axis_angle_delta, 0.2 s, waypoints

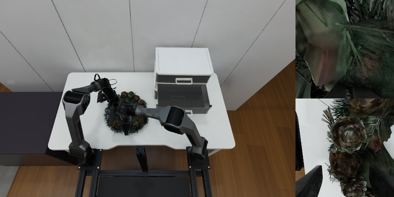R 163 82 106, 0 1 -100, 100 2 0, 58. L 318 152 51, -22 -33 -92, 96 10 -27, 1. Camera -184 -22 1040, 49 -2 -87, -2 -100 1

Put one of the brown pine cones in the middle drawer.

right position: 0.0 0.3 -1.5; rotation: 0.79 -0.48 -0.39 1.0; gripper: 5.8
left position: -1.5 1.2 -2.3; rotation: 0.64 0.69 -0.34 3.7; gripper: 0.1
